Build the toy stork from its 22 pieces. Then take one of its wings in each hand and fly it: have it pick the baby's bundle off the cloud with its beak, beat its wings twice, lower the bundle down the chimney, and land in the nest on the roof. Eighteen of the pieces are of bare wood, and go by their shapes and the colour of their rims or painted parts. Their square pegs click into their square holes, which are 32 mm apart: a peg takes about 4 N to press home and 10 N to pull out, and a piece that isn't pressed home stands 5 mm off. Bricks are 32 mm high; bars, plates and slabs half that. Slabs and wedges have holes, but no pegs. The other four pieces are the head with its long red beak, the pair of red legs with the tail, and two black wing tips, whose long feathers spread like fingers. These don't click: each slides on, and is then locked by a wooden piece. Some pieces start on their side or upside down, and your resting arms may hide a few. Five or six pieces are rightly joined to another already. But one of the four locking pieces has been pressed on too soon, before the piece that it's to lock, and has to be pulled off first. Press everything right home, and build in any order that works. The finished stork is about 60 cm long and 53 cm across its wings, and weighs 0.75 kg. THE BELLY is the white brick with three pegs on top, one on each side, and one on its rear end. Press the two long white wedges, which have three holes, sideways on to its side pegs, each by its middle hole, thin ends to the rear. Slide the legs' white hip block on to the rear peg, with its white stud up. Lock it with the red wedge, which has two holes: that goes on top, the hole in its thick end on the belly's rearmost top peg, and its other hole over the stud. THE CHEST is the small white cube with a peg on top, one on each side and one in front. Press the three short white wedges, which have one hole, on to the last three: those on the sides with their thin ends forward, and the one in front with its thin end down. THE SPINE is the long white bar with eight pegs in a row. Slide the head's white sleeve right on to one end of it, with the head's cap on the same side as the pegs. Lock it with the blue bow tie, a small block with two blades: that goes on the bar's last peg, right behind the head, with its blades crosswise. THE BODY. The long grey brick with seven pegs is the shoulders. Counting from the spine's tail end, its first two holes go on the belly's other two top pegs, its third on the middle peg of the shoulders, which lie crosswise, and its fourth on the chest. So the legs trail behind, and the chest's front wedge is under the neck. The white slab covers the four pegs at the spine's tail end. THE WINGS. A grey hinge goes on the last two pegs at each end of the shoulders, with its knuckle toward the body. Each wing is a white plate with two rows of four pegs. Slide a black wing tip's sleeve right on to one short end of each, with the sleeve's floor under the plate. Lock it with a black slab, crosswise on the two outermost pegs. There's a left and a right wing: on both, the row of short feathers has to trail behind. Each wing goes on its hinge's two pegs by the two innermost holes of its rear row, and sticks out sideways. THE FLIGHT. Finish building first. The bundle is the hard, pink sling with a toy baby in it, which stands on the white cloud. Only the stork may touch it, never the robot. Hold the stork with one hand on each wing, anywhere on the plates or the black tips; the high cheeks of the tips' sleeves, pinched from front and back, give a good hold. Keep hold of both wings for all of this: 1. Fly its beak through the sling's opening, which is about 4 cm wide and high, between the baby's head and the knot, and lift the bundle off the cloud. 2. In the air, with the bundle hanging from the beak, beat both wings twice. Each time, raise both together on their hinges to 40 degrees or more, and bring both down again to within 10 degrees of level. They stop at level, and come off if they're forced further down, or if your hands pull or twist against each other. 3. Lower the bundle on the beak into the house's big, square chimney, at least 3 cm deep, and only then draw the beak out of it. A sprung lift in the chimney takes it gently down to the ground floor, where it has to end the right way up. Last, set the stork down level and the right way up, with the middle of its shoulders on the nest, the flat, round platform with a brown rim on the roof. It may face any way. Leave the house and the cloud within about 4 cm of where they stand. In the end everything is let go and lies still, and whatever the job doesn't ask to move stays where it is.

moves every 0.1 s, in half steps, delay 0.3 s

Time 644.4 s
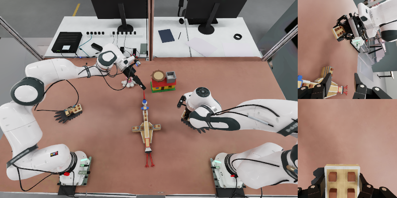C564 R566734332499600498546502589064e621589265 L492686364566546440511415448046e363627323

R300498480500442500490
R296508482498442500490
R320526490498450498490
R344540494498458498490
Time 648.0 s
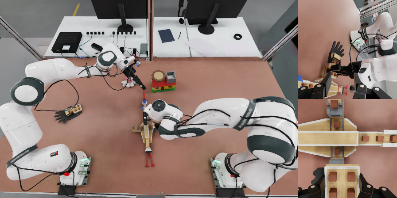C564 R512740319499600500491500600064e597601279 L492686364566546440511415448046e363627323

R498502502
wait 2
R498504502
R498504502
R498504502
R498506502
R498506502
R498506502
R498506502
R498506502
R498506502
R498504502
R496504502
R496502502
R496500504
R494500504
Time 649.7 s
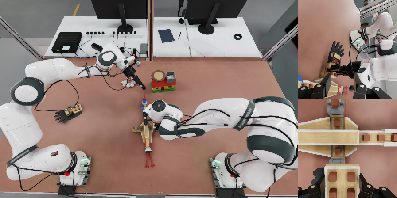C564 R513741319500600499491501600064e597601279 L492686364566546440512415448046e363627323

R496500504
R496502502
hold
hold
R500502500
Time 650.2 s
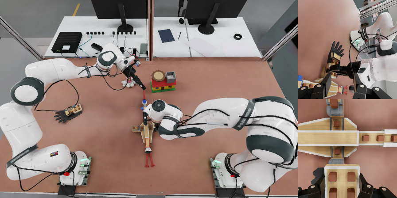C564 R512741319500600499491500600064e597601280 L492686364566546440512415448046e363627323

hold
R500504500
R500504498
R500506498
R500508498
R500512498
R500512498
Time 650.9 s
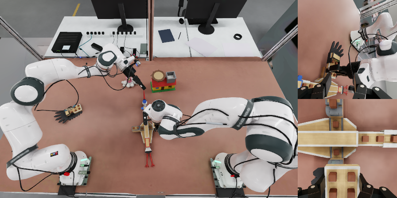C564 R512741319500600500491500600064e596601280 L492686364566546440512415448046e363627323

R500510498
R502506498
R502504498
R502504498
R502504498
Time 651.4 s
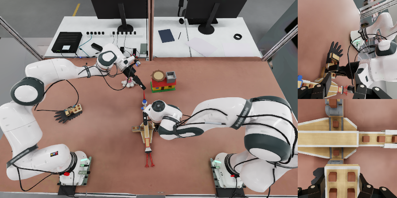C564 R512742319499600500491500600064e596602281 L492686364566546440512415448046e363627323

R502504498
R502504498
R502504498
R502504498
R502504498
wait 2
R506522496498500496490
R512542492496500494490
R516556488494500492490
R520566484494500492490
R522560484494500492490
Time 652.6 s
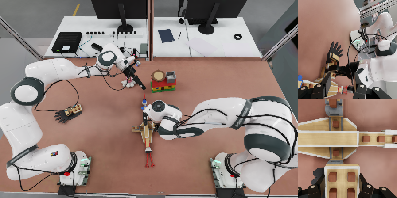C564 R512742319500600500491500600064e596602280 L492686364566546440512415448046e363627323

R522560484494500492490
R522560484492500492490
R522560484492500492490
R522560484492500492490
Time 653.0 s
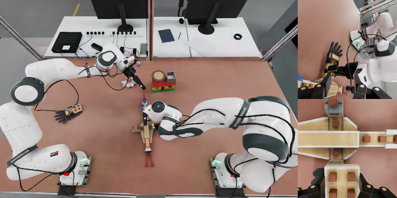C564 R512744319500600500491500600064e595602281 L492686364566546440512415448046e363627323

R512534492496500494490
R502506498498500498490
R504506500
R504506498
R504506498
R504506498
R504506498
R504506498
R504506498
R504506498
R504506498
R504506498
R504506498
R504506498
R504506498
R504506498498500498519
R504506498498500498519
R504506498498500498519
R502504500498500498514
R498496500
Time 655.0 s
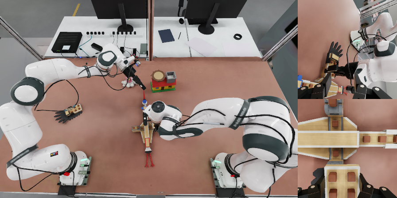C564 R512744319500600500491500600067e595602281 L492686364566546440512415448046e363627323

R494488502
R494488502
R494488500
R498490500
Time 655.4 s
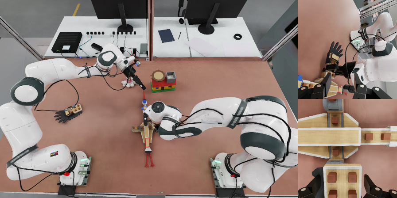C564 R513746319501600499492501600083e594603282 L492686364566546440512415448046e363627323

R500492498
R504494496
R504480496500498500500 L476508500502500506500
R502464498 L452514498506502510500
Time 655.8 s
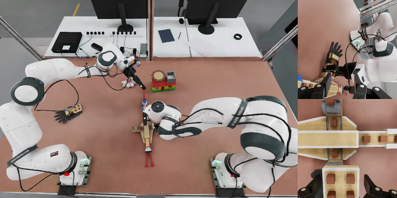C564 R512745320500600500492500600083e594603282 L492686364566546440512415448046e363627323

R502436498 L400532494512504522500
R504414496 L354548490518506530500
R504416494 L320560486522508538500
R504426492 L304566482524510542500
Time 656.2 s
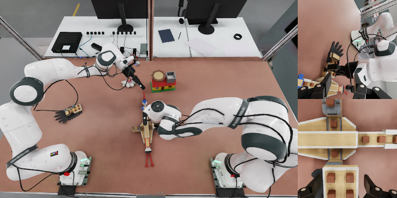C564 R511743320500600500491500600083e595602281 L489687364565547441513416448046e362626322

R506454490 L302570478526510542527
R506480490 L306574476526512540527e492406406
R506496492494500504500 L310576476526512540536e506410404
R506504492494500502500 L308578478528512542523
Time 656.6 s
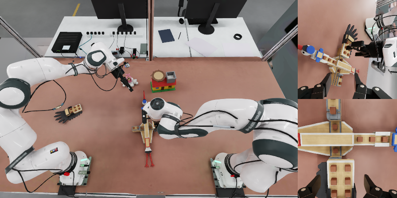C564 R511732320501600502491498600083e599599276 L465695365555562444526423441047e355618315

R506506492494500502500 L308576482528512542510
R506504494 L310574486530512542500
R504502496 L310576490530512540500
L312576490530512540500
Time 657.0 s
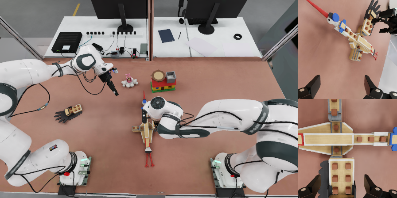C564 R511730320501600502491498600083e600598275 L437706362540576449537436433083e352607303

L312576490530512538500
L314574492530514538500
L314572492528514538500
L316572492528514538500
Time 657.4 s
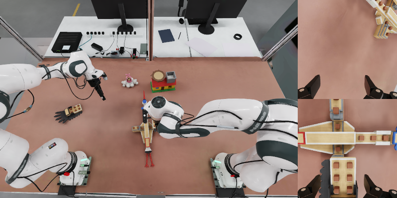C564 R512730319500600500491500600083e601598276 L410718361522588458547452426083e354600293

L318572494528514538500
L322572494528514536500
L328572496526512536500
L334572496526510534500
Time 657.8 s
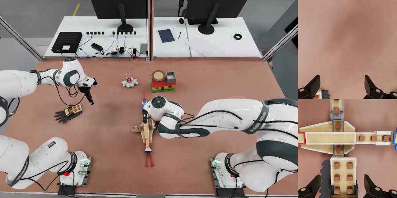C564 R512730319500600500491500600083e601598276 L382730359503595469552472419083e356596286

L370560500522508528500
L404550502516506520500
L452530508510504510500
L484518514506504504500e498506514
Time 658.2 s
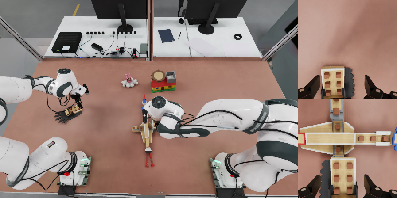C564 R512730319500600500491500600083e601597275 L354742358484597481551492414083e354595284

L502508518504504502500e504504512
L506504518504504502500
L508502516504504502500
L504500516
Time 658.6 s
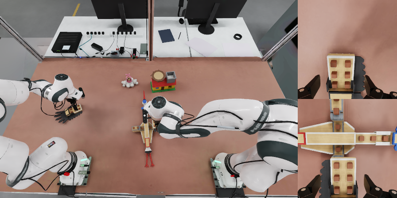C564 R512730319500600500491500600083e601597275 L344746356478596485551498414083e352596285

L500500514
L498500510
L498500508
L498500506
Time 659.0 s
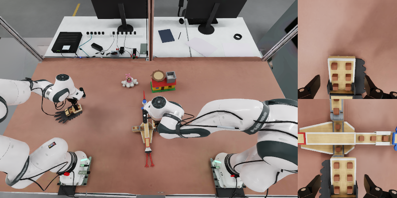C564 R512730319500600500491500600083e601597275 L345747357478597487550500413083e352596286

L500500504
hold
hold
hold
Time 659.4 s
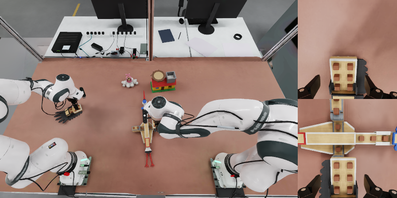C564 R512730319500600500491500600083e601597275 L345747358477596488549501413083e353596286

hold
L496520498
L490538494
L488556492
L490570492
L494566494
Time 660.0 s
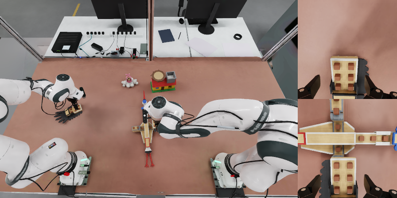C564 R512730319500600500491500600083e601597275 L345747358476596488549501413083e353596286

L496556496
L500534502
L500516504
L502502506
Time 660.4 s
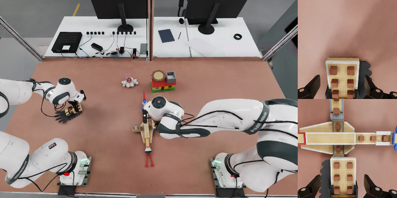C564 R512730319500600500491500600083e601597275 L342756356476596487549501413083e347600291

L500496504
L500496502
hold
hold
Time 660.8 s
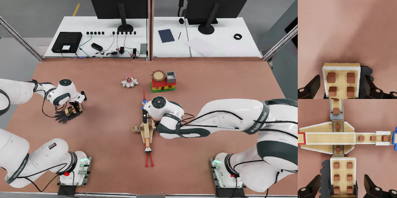C564 R512730319500600500491500600083e601597275 L342759356477596487550500413083e345603294

hold
L498498498500502502460
L498498498500502502460
L498498498500500502460
L500498498500500500460
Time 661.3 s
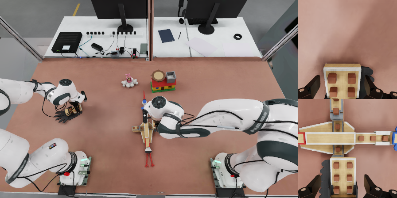C564 R512730319500600500491500600083e601597275 L342759357477597487549500413083e345603294

L500498498500500500460
L500498498500500500460
L500498498500500500460
hold
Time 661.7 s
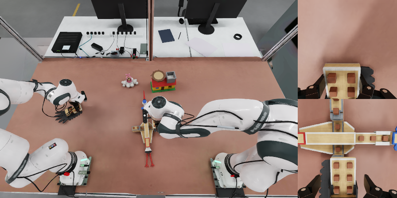C564 R512730319500600500491500600083e601597275 L342759357477596487549501413064e345603294

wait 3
R516492506 L500484498
R534484514 L500472500
R574468528 L514444498
R612454538 L530418496
R642448546 L576410492498508498490
R660446548 L610412488496514500490
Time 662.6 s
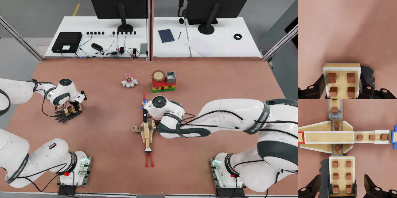C564 R513730320500600500492500600083e601597275 L342758357476596488549501413064e345602293

R640458536 L648426484496518502490
R616470522 L672440482494520502490
R572484504 L684452478494520500490
R538492494 L686460474494516500490
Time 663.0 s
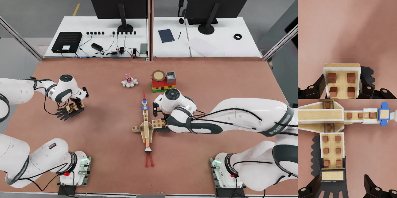C564 R530724329499600500493500600083e611592270 L353747360478597491548502412064e354596287

R518498492498494500500 L684464464494514500490
R510500494496494500500 L682466458496512500490
R508500496 L680464448496512500490
R508498498 L680464442496512500490
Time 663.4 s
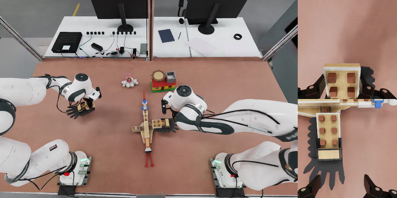C564 R541721331499600501493499600083e617590265 L381740357476597493537502407064e365593283

R508498500 L676462428496512500490
R508498498 L674462420496512498490
R506498498 L668462406496512498490
R502496496 L662462398494514500490
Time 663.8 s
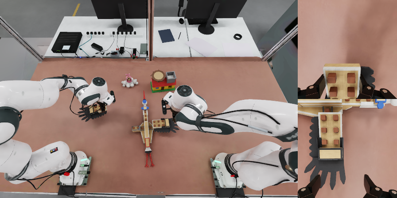C564 R541721331499600500492500600083e617590264 L408737349475597495530502404064e372593281

R500496496 L660464396494514500490
R498498496 L666464398494516500490e534512518
L680470408492514498490e534528560
L690476416490514496490
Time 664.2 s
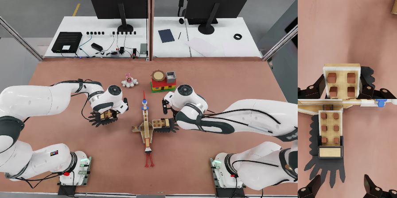C564 R542721331499600500491500600083e618590264 L433733335474597498521503402064e378592279

L674498436486512498490
L652520458486510498490
L602550480484504498490
L562572494482500500490
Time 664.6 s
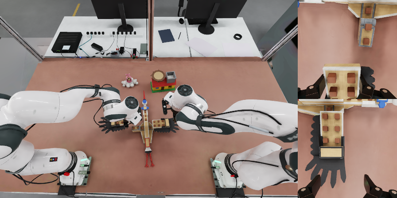C564 R542721330499600500491500600083e618590264 L457728320474596504511507401064e385594280

L530570502484496500490
L518558504488496500490
L518534504492498500490
L522514502
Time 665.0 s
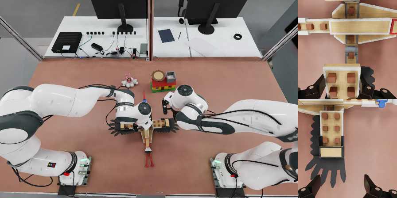C564 R542721330499600500491500600083e618590264 L470733316474597503507505400064e391600291

L524502502
L522498504
L520498504
L514500504
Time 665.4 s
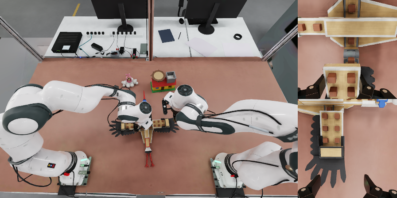C564 R542721330499600500491500600083e618590264 L470739316473596499508502400064e392605297

L508504500
L502506498
L500504496
hold
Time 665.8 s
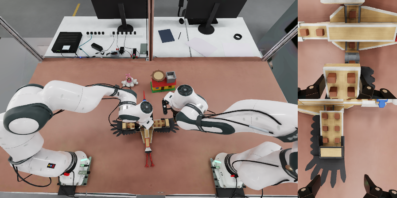C564 R542721330499600500491500600083e618590264 L472738317474597500508502400064e393605298

hold
L498494500
L498494500
L498494500
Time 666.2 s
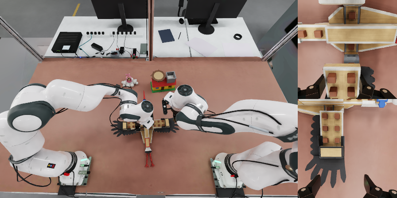C564 R542721330499600500491500600083e618590264 L473740316474597498509500400064e393607300

L496496502
L496496502
L496496502
L496496502
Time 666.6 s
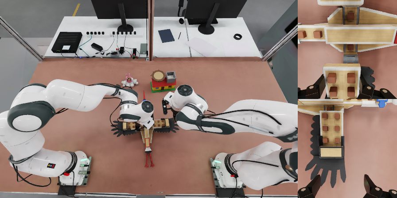C564 R542721330499600500491500600083e618590264 L473739316474597498508500400064e393607300

L496502502502500498490
L496508500502502494490
L496508500
L498510496
L496510494
L498508494
L498508494
L498508494
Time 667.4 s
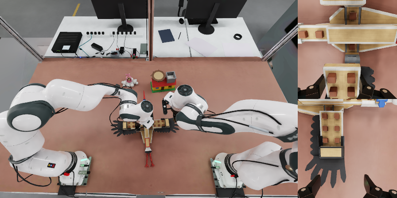C564 R542721330499600500491500600083e618590264 L473739317475597498508500400064e393607300

L498506496
L496504498
hold
hold
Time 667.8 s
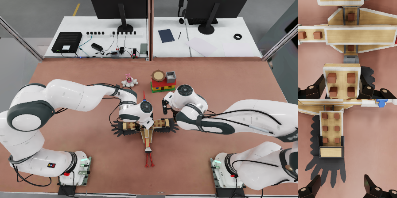C564 R542721330499600500491500600083e618590264 L473740316476597498508500400064e392607300

hold
hold
hold
hold
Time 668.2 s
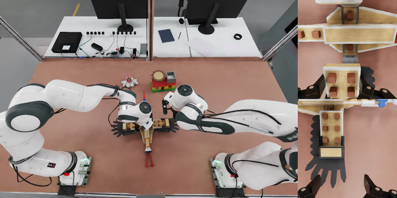C564 R542721330499600499491500600083e618590264 L473741316477597499507500400064e392606300

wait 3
L502504500
L502504500
L502506500
L502506498
L504506498
L504506496
L504508496
L504512498
L504516498
L504514498
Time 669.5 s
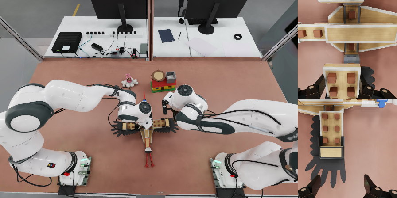C564 R542721330499600500491500600083e618590264 L472741316476597499508501400064e392606299

L504514498
L502512500
L502510500
L502508500
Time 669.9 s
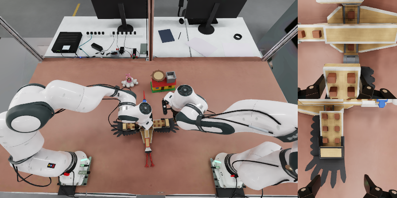C564 R542721330499600500491500600083e618590264 L472741316476597500507502400064e393606299

L502504500
hold
hold
L498516496
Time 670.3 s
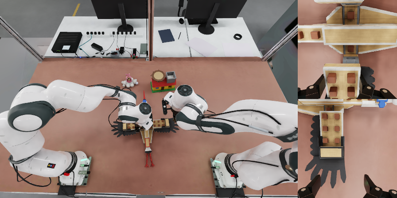C564 R542721330499600500491500600083e618590264 L473743316477597499507501400064e393607300

L492534490496498502490
L488544486494498502490
L486552480492498502490
L486546480492498504490
L500500500500500500490
hold
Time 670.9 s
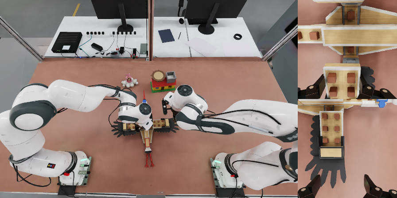C564 R542721330499600500491500600083e618590264 L473744316477597499508501400064e393607301

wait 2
L500500500500500500520
L500500500500500500520
L500500500500500500520
L500500500500500500514
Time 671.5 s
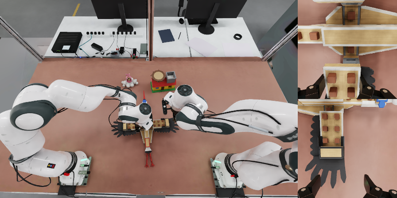C564 R542721330499600500491500600083e618590264 L473744316477597499508501400064e393608301

hold
hold
hold
hold
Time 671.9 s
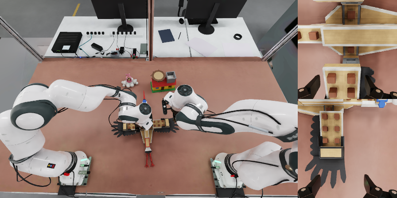C564 R542721330499600500491500600083e618590264 L472744316477597499508501400083e393608301

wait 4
R490506492500500512500 L502488500
R478514482498500524500 L504480498
R456536460496500548505 L510450496
R452548446494496556505 L512424496
R470550452498498548505 L504430496
R484548462500498540500 L488402496500500496500
R486544470502498536500 L476380494498500492500
